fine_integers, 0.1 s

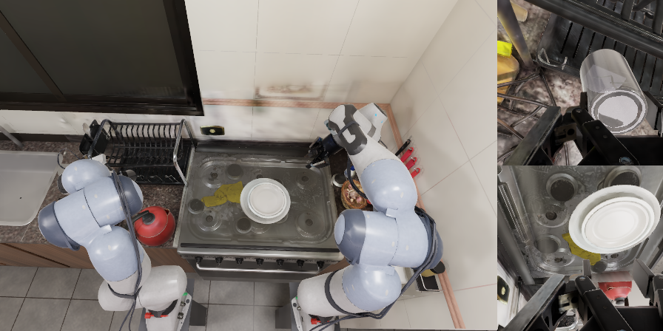R 510 -258 322, -10 54 -84, -99 -3 10, 48. L 490 599 138, 53 -9 -84, 30 -91 29, 58. Camera -95 -1 1251, 53 -1 -85, 3 -100 3
51009,-25767,32229,-19340,19330,6677,4831,49021,59928,13758,27831,5464,7702,5775

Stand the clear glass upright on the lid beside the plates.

51003,-25779,32231,-19345,19329,6678,4830,44898,59856,19465,27587,5496,7677,1743
